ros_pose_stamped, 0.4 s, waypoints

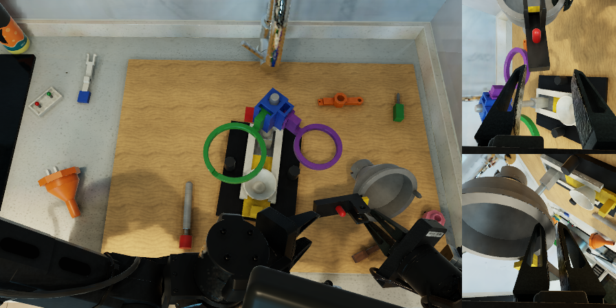R 349 -112 164, 62 60 -50, -74 24 -63, 8. L 298 -12 218, 66 -58 -48, -64 -11 -76, 36. Camera 194 62 706, 34 10 -93, 27 -96 0
right_pose: {position: {x: 0.3489, y: -0.1121, z: 0.1636}, orientation: {x: -0.617, y: 0.609, z: -0.014, w: 0.498}}
right_gripper: {position: 0.0083}
left_pose: {position: {x: 0.2975, y: -0.0115, z: 0.2176}, orientation: {x: -0.548, y: 0.663, z: -0.503, w: 0.081}}
left_gripper: {position: 0.0358}

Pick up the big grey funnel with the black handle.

right_pose: {position: {x: 0.3252, y: -0.1096, z: 0.1552}, orientation: {x: -0.575, y: 0.638, z: 0.018, w: 0.512}}
right_gripper: {position: 0.0000}
left_pose: {position: {x: 0.2973, y: -0.0112, z: 0.2169}, orientation: {x: -0.547, y: 0.663, z: -0.504, w: 0.086}}
left_gripper: {position: 0.0366}
